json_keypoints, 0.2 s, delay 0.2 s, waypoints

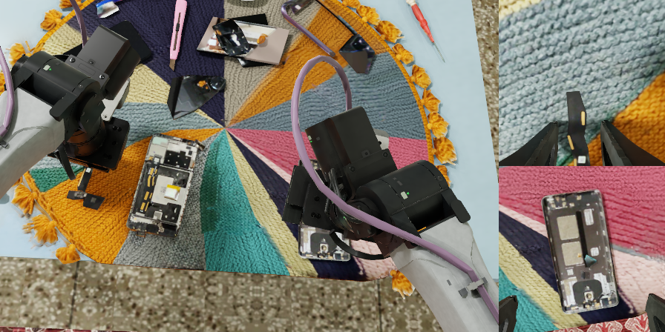R 270 -237 100, 35 -10 -93, -26 -97 1, 89. L 383 77 20, 17 -5 -98, -30 -95 -1, 29. Camera -1 -1 861, 39 -15 -91, -6 -99 14
{"right": {"points": [228.3, -224.8, 211.9, 283.7, -183.7, 99.5, 255.8, -289.4, 100.2]}, "left": {"points": [362.0, 83.1, 137.6, 375.4, 54.2, 19.4, 390.3, 100.7, 19.7]}}

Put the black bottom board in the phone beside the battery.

{"right": {"points": [228.2, -224.8, 211.2, 283.4, -183.9, 98.6, 255.2, -289.7, 99.6]}, "left": {"points": [361.7, 84.6, 132.4, 380.0, 66.5, 14.5, 387.5, 90.5, 14.6]}}
